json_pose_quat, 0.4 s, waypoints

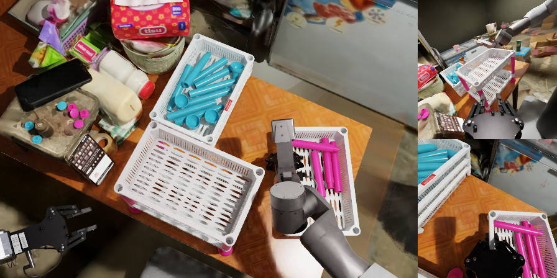R 527 -21 65, 65 18 -74, 43 -89 15, 12. L 174 281 228, 71 -65 -25, -70 -69 -18, 28. Camera 172 17 1018, 30 14 -94, 43 -90 0
{"right": {"position": [0.527, -0.021, 0.065], "rotation": [0.007, -0.903, -0.233, -0.360], "gripper": 0.012}, "left": {"position": [0.174, 0.281, 0.228], "rotation": [0.166, 0.707, -0.355, 0.589], "gripper": 0.028}}

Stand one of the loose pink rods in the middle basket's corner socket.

{"right": {"position": [0.524, -0.021, 0.048], "rotation": [0.000, -0.907, -0.220, -0.359], "gripper": 0.000}, "left": {"rotation": [0.165, 0.707, -0.356, 0.589], "gripper": 0.027}}
